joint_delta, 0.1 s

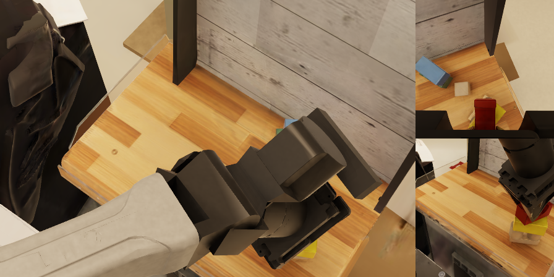R joints -22 63 46 -39 0 0, 234 -95 95, 51 -21 -83, -38 -93 0, 28. Camera -16 -172 819, 37 27 -89, 59 -81 0

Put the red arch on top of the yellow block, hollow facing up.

R500500500500500500520
